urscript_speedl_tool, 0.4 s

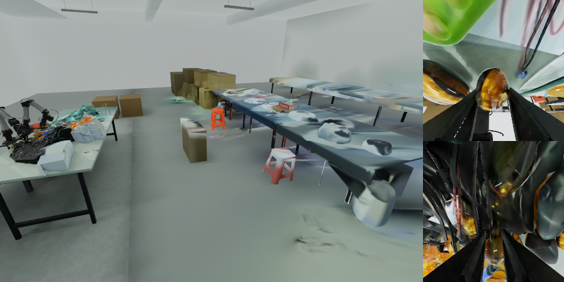R -2290 995 2341, 24 97 9, -94 26 -21, 25. L -2514 1023 2879, -40 89 -20, 44 0 -90, 46. Camera 1052, 0 39 92, 100 0 0

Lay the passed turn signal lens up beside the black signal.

speedl(in_tool([0.001, 0.001, 0.015, 0.00, 0.00, 0.00]), a=5) # right
rq_move(188) # right
speedl(in_tool([0.004, 0.000, 0.013, 0.00, 0.00, -0.01]), a=5) # left
rq_move(255) # left
